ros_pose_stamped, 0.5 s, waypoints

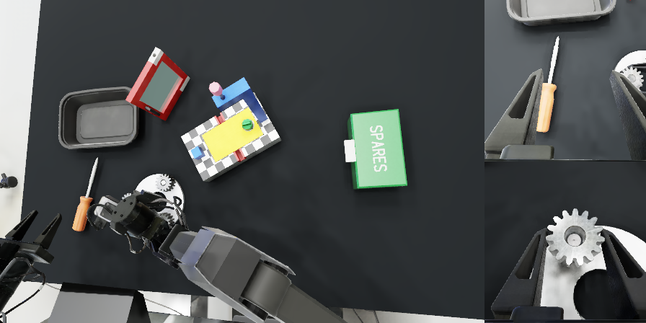R 281 233 40, 36 73 -58, 89 -45 -1, 42. L 247 344 176, 82 -7 -57, -8 -100 0, 54. Camera 299 -196 730, 11 22 -97, 2 -97 -22
right_pose: {position: {x: 0.2806, y: 0.2332, z: 0.0400}, orientation: {x: -0.758, y: -0.465, z: -0.388, w: 0.243}}
right_gripper: {position: 0.0420}
left_pose: {position: {x: 0.2473, y: 0.3438, z: 0.1758}, orientation: {x: 0.885, y: -0.037, z: 0.463, w: 0.019}}
left_gripper: {position: 0.0538}

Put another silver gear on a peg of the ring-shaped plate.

right_pose: {position: {x: 0.2817, y: 0.2321, z: 0.0278}, orientation: {x: -0.757, y: -0.470, z: -0.384, w: 0.242}}
right_gripper: {position: 0.0000}
left_pose: {position: {x: 0.2474, y: 0.3439, z: 0.1757}, orientation: {x: 0.885, y: -0.037, z: 0.463, w: 0.019}}
left_gripper: {position: 0.0541}
